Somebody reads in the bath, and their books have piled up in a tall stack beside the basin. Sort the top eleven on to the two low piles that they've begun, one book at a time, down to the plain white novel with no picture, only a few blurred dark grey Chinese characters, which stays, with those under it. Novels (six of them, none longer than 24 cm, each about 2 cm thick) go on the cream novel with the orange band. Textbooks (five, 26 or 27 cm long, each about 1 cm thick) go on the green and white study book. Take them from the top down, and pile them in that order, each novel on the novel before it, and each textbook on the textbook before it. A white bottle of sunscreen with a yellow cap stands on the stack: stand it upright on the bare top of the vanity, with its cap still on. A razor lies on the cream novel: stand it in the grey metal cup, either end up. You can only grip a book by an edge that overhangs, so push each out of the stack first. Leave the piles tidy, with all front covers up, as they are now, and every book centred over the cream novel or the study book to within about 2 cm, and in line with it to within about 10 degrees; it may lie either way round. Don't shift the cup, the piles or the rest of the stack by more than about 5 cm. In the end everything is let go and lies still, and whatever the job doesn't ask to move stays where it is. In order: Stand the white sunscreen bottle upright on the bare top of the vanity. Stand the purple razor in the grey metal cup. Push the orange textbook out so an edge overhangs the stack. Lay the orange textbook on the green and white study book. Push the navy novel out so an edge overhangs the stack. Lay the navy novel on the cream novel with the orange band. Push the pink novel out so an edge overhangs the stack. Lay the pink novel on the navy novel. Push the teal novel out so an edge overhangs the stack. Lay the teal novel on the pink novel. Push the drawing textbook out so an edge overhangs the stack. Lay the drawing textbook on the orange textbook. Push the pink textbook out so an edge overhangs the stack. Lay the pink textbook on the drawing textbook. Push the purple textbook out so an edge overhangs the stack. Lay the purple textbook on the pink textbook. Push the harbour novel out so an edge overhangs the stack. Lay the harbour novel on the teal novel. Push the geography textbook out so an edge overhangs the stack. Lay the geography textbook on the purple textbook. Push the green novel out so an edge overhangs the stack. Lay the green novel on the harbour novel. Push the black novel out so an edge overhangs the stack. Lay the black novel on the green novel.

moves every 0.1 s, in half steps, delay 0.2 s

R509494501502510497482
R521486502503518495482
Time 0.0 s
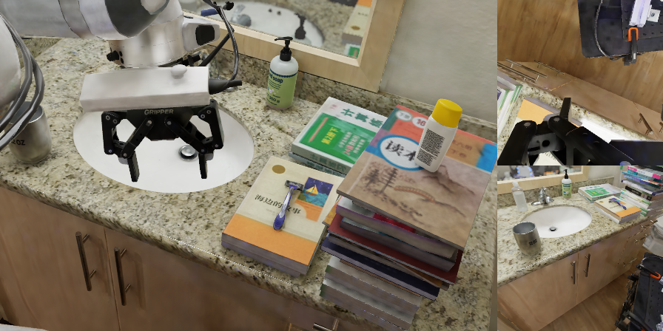C544 R486633378515596477401515499088e444561279

R534478504506532492484
R546470507508540488495
R557462512509546487500
R562458516510550485500
R565458518510552482500
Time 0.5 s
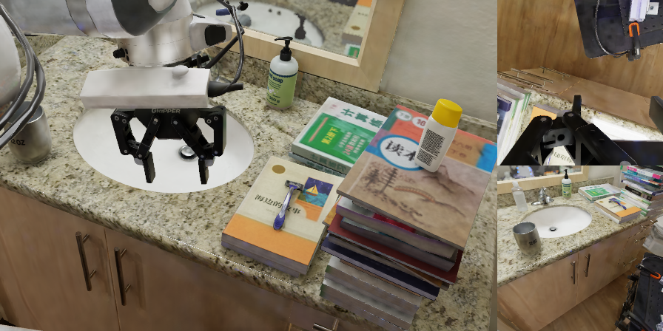C544 R490631378514596478403518517069e443561280

R567458519510552482500
R566460521510552482500
R566462521510552482500
R565462522508554481500
R565462522508554481500
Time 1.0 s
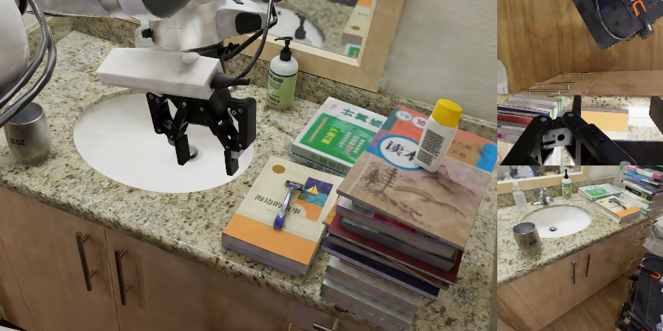C544 R499625379515597480415523547069e441559284

R565464522507554483500
R566464523508554484500
R566466523508554484500
R567466526510554482500
R566468528508552481500
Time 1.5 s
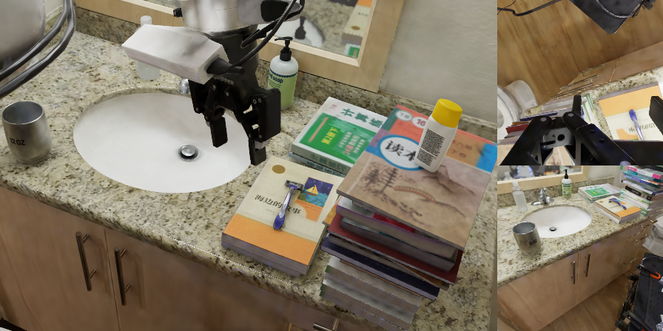C544 R509620382516597480438526574069e440557291

R566468528508552481500
R566470528507552483500
R566472528508554484500
R570472528508554484500
R572472529510554482500
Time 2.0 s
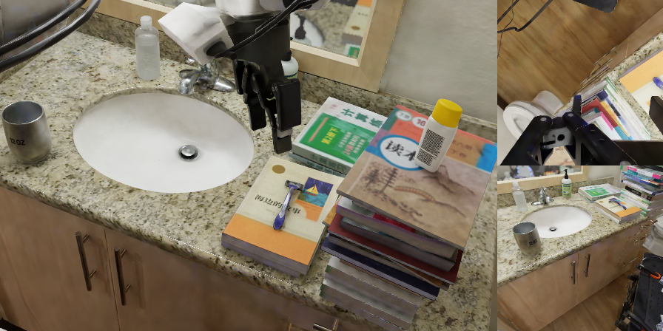C544 R518616385518596480467526591069e442556298

R574472531508554481500
R578472531507554483500
R582472532507552483500
R588472533508552484500
R596472534508554484500
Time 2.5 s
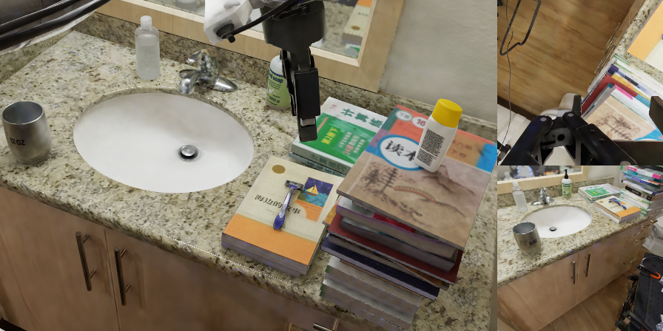C544 R530613389520596479501521598069e445555307

R600470534508554484500
R606472536508552484500
R609472535507550486500
R589476529505540489500
R589478529505538489500
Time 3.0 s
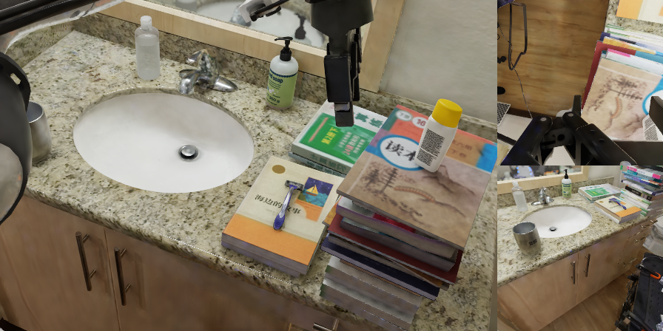C544 R545609394522595478534514593069e451555319

R589476529506538492500
R586476527506536492500
R586476527506534495500
R577480526505532496500
R568480524504530498500
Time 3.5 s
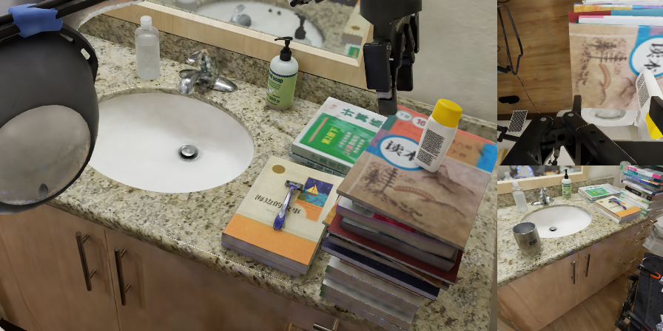C544 R561607398525594477553507584069e459558330

R558482522504526498500
R547484520504522498500
R536484518503518499500
R530486513503514499500
R527486511503514499500
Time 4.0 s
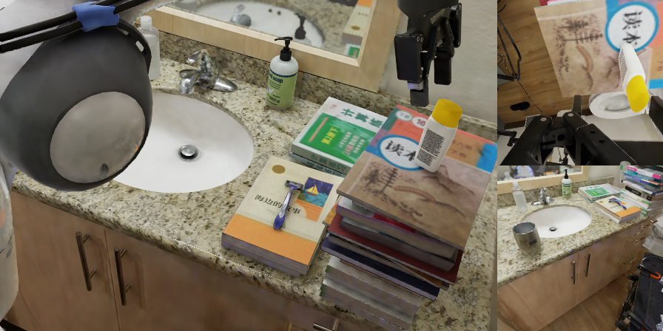C544 R571606401524594476565503576069e466563339

R523488509502512501500
R522488507502512501500
R520488509502512501500
R519490508502510501500
R513490506502508501500
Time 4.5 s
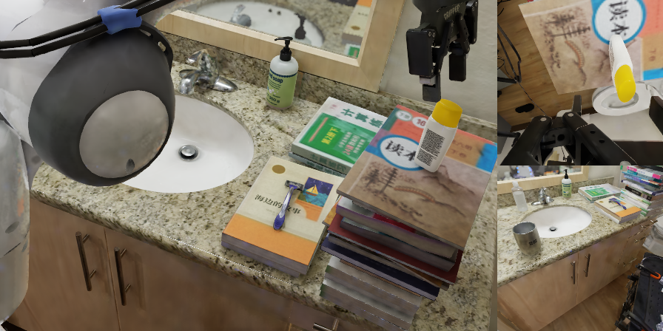C544 R575605402524594475569501572069e470566343

R507492504502506501500
R502492504
R501492503
R499492502
R502494501
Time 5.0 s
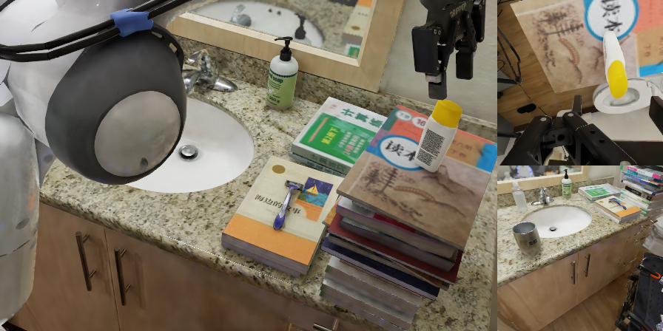C544 R577604403524594475571501571069e472567345

hold
hold
hold
hold
hold
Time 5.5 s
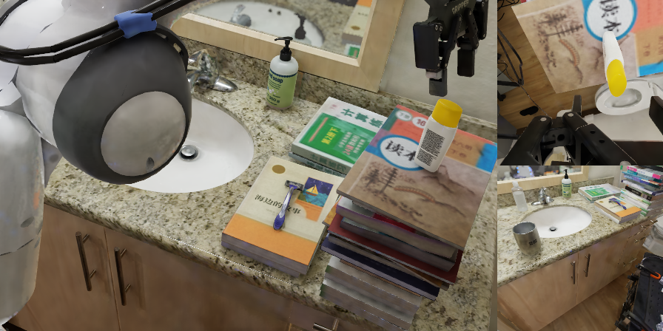C544 R577603403523594475571501570069e473568346

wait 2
R503510499500492500500
R507520500500482500500
R512548501500476500500
R514570500502474501500
R508564496502478501500
R497562493502484501500
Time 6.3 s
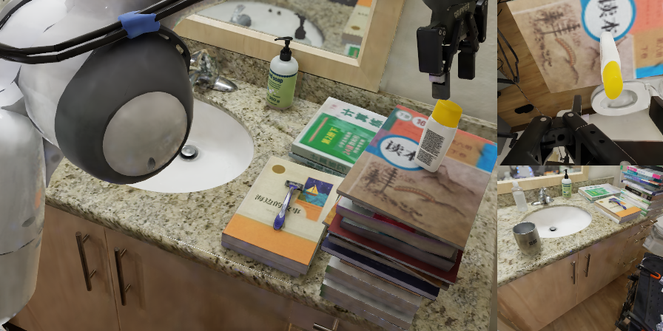C544 R580608404524594476567502574069e473568346

R490554493503488499500
R486550495503490499500
R485544494504492498500
R483538496504492498500
R483532496502494497500
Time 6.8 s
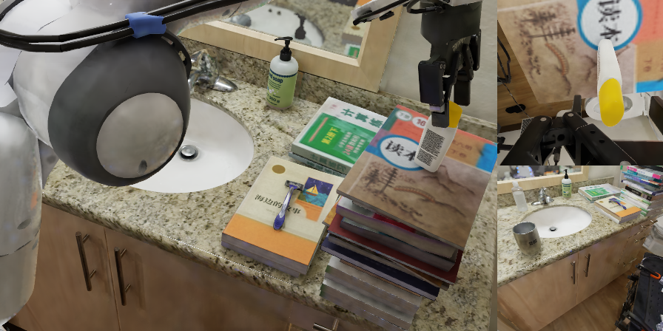C544 R581618404524594477564503577069e472567344

R482528498502494497500
R482526498502494497500
R484524499502496497500
R483524500
R483518500
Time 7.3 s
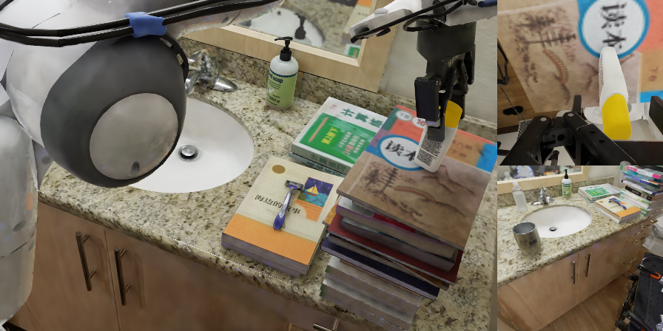C544 R581623403524594477563503578069e472567343

R484512502502496497500
R484508502502496497500
R484504502502496497500
R484504502502496497500
R484504502502496497500
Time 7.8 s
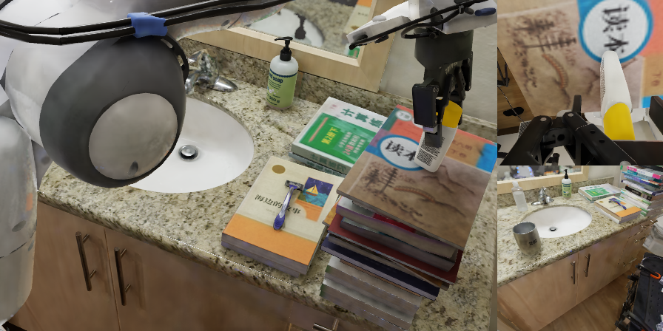C544 R581625403524594477563503577069e471566343

R484506499
R485510494
R491512492
R496512492
R501510496
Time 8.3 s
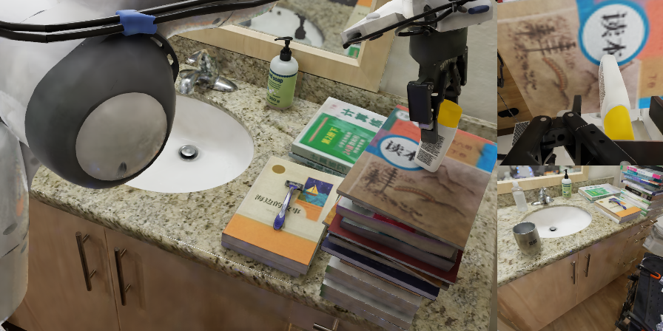C544 R579624404525594479562500579069e469565341

R504504498
R504500501
R503498502
R503498502
R503498502
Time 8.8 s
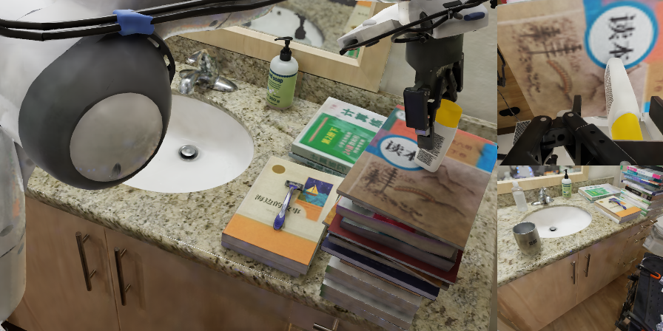C544 R579625403525594479562501579069e469564341

R503498502
R503498502
R503498502
R503498502
R503498502
R503498502
R503498502
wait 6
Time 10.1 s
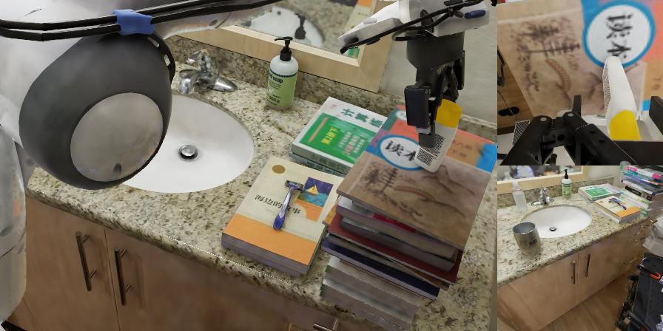C544 R579625403526594479562501579069e469564341

hold
hold
hold
hold
R498500496500500500460
R498500496500500500460
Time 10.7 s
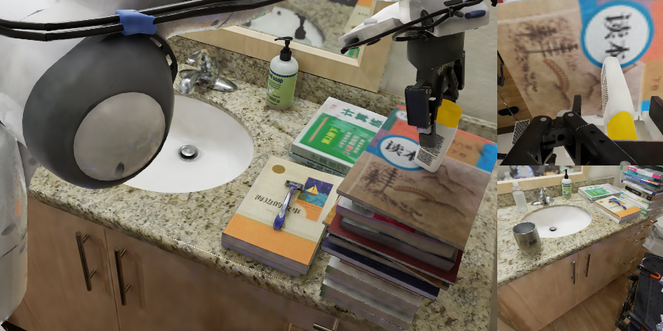C544 R579625404526594479562501579069e469565341

R498500496500500500460
R498500496500500500460
R498500496500500500460
R498500496500500500464
R498500496500500500474
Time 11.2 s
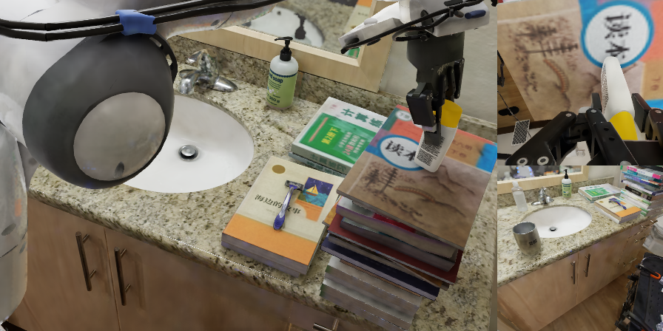C544 R579625404526594479562501579025e469565341

R499500497500500500477
R499500497500500500477
R499500497500500500477
hold
hold
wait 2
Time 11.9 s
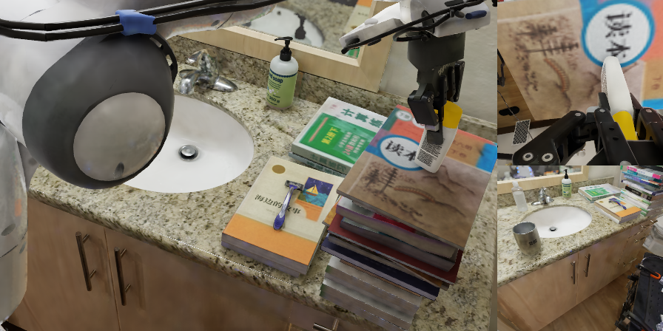C544 R580625403526594479562501578022e469564341

R491474503500496500490
R486448507
R461444522500488500490
R437448539500480500490
R422462551500474500490
R411480553500472500490
R409494549497472501490
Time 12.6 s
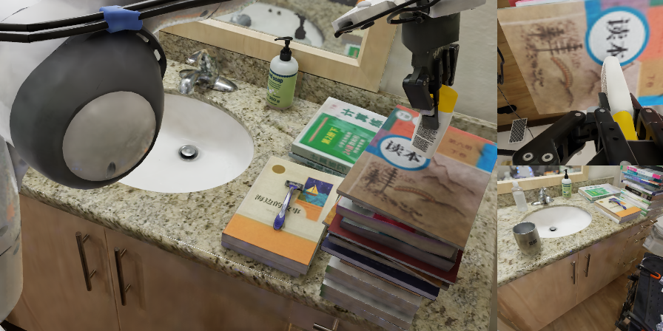C544 R572617408528594481556500583022e466563339

R406502545497470501490
R429504534500476500490
R429504534500476500490
R429504537503474499490
R421504545503470499490
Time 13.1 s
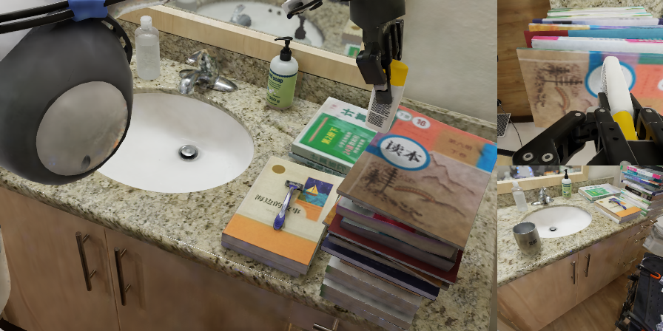C544 R558617415529594483546502589022e460560336

R435502538504474498490
R433504542504474498490
R432506543504472498490
R423508549504468498490
R437506539502474497490
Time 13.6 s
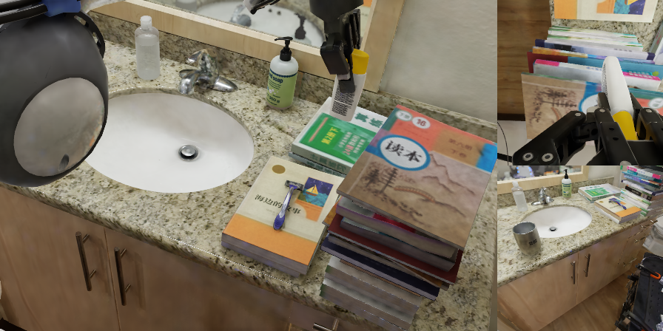C544 R545618422530594487533502594022e456558332

R434506540502472497490
R432508543504470498490
R423512549504468498490
R439510541504474498490
R435512543504472498490
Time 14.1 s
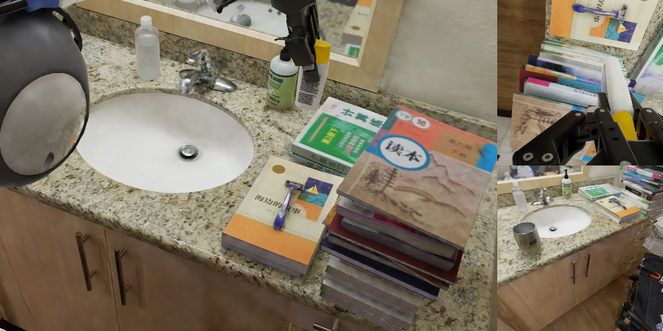C544 R532619430532594491519503598022e452557330

R434514544504470498490
R426516549504466498490
R439512541504472498490
R436514541504470498490
R432516543504468498490
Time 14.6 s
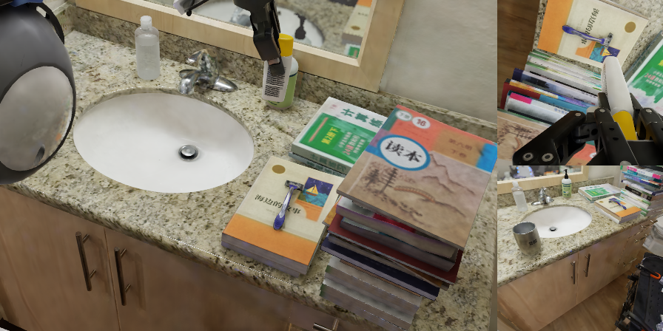C544 R519622437533594497503503600022e450556328

R424520548504464498490
R437518539503470499490
R436520541503470499490
R434522544504468501490
R425524550504464501490
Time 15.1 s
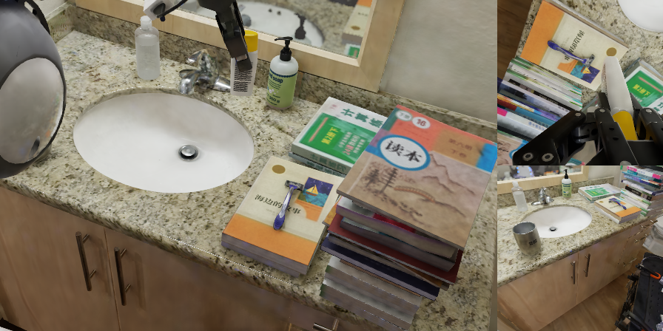C544 R506626443533594502487503599022e448556328

R438520542504470501490
R435524543504470501490
R431526545504466501490
R424532552504464501490
R436526544503470502490
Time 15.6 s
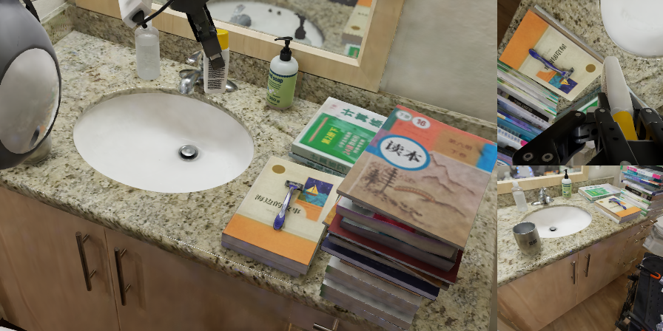C544 R495630450533594508469503595022e446556328

R435528545503470502490
R432530550505468503490
R423536556505466503490
R435532550504472505490
R432534550502474504490
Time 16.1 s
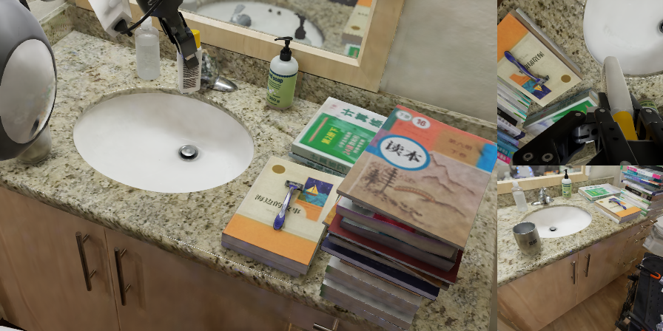C544 R483635456532594514453503588022e445556329

R430534554502472504490
R421538560504470505490
R434532552504476505490
R431534552504476505490
R427534554504476505490
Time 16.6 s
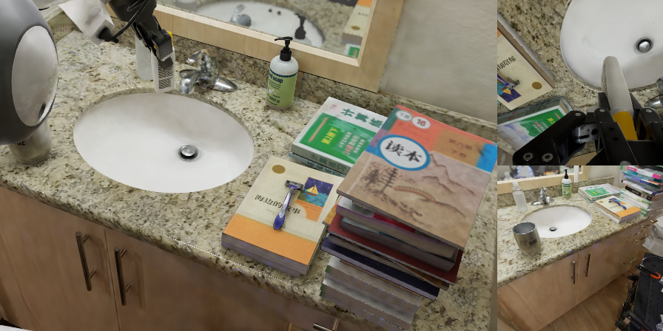C544 R470641463529594518440503580022e444557333

R419536559504474505490
R432530553502478504490
R431530555502478504490
R430530561502478504490
R421532570502478504490
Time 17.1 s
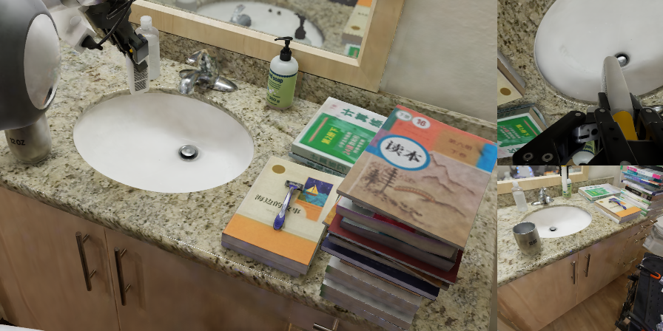C544 R458647468526594522430503572022e443559338

R436526563502482504490
R433528566503482502490
R431528569503482502490
R423532574503480502490
R436526565503484502490
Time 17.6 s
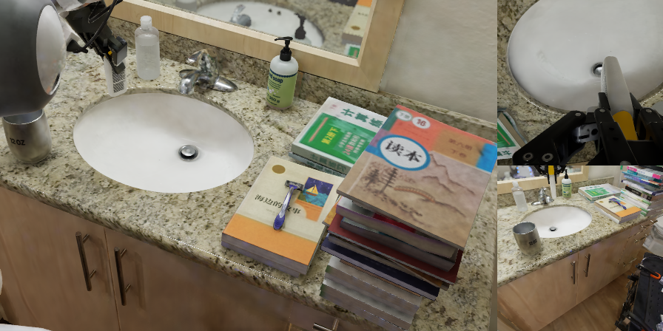C544 R446653475523594524423502564022e442561344

R433528566504484501490
R431528569504484501490
R422532573504484501490
R435526564504488501490
R432530568503488502490
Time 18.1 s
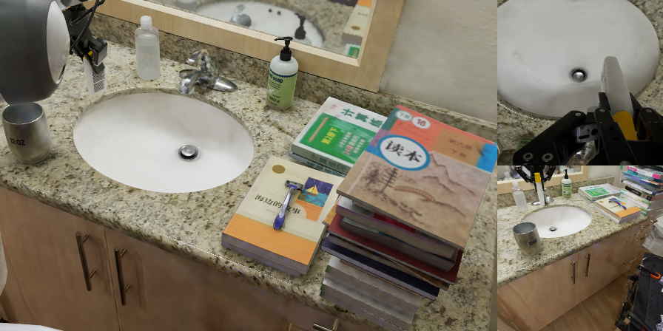C544 R434658481521594525418502557022e440565351

R430530571505488503490
R421534574505488503490
R433528566506490502490
R431532567504490501490
R427532569506490502490
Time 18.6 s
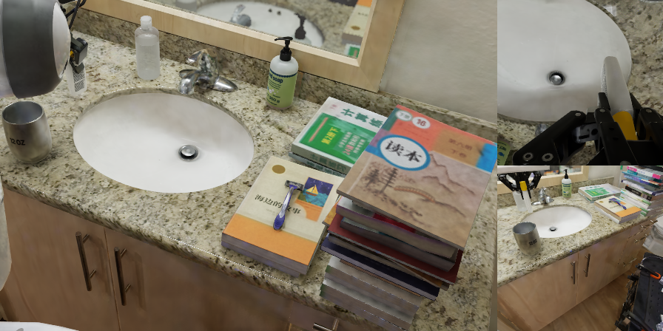C544 R422664488518595527414502551022e438570359

R419536573505490503490
R433530563505492503490
R436542563503492502490
R438552562503492502490
R440556561503492502490
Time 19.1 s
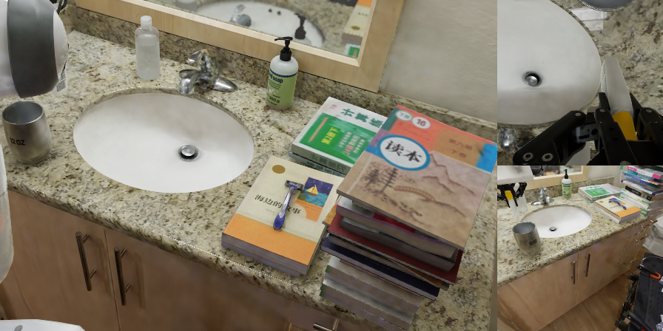C544 R411670495516595528411502545022e434576367

R450564553503494502490
R464564546505496503490
R476560539506498502490
R484550535506500502490
R486540531506500502490
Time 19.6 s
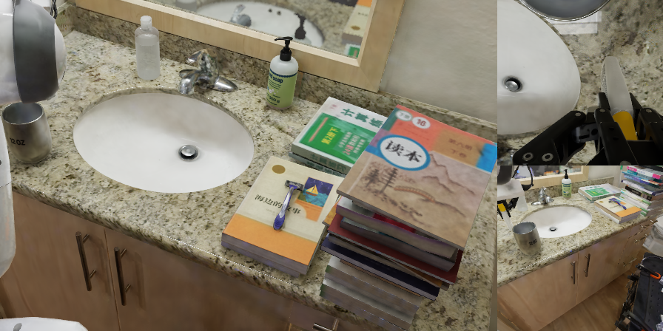C544 R404681499515595528409503541022e431583373

R488532528506500502490
R491524528506502502490
R492522526506502502490
R492520526506502502490
R492522526506502502490
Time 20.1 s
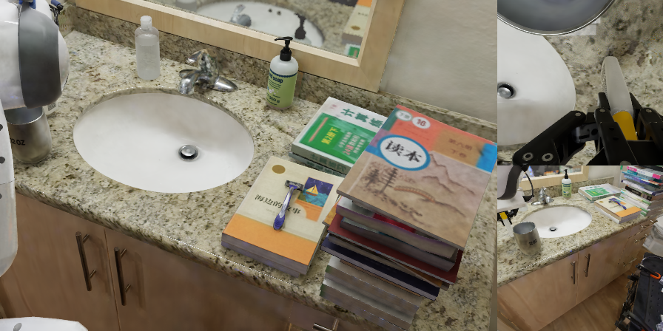C544 R403688500515595528409502541022e431586376

R492522526506500502490
R492516526507500500490
R493510524507500500490
R491506523506502502490
R493506522506502502490
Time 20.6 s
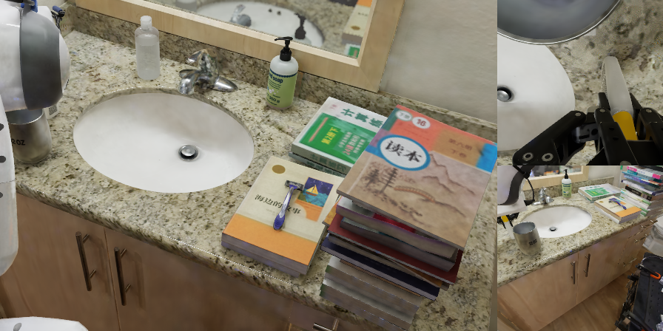C544 R403690500515595528409502541022e431587377

R493506522506502502490
R493506522506502502490
R492506519
R494506513
R497506508
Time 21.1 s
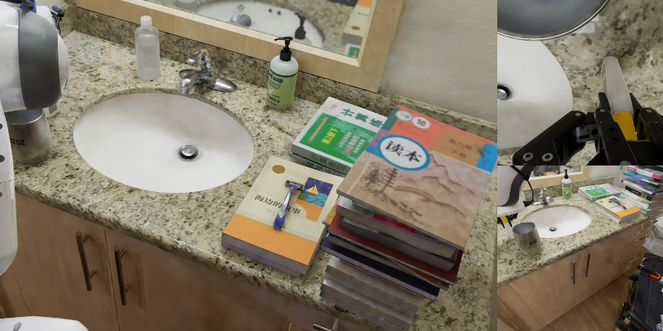C544 R402690502515594530409501542022e430588377

R499504504
R500504500
R501504498
R502504497
R502504497
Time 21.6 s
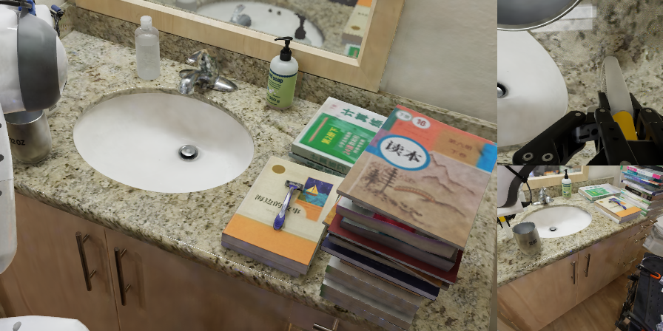C544 R402690503515594531409500542022e430589378

R502504497498500499527
R502504497498500499527
R502504497498500499527
R501500498500500500519
R500490500500500500509
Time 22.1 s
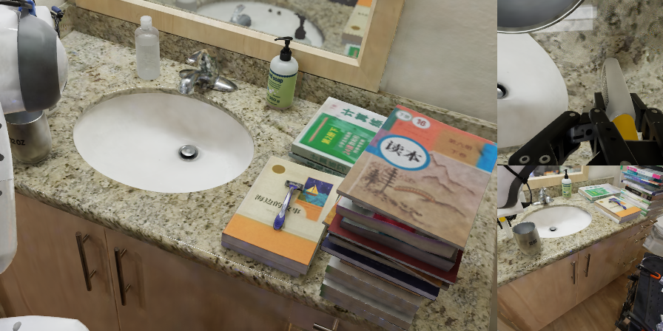C544 R402692503515594530409501542040e430590378

R499484502
R499486502
R499488497
R501492496
R500496493
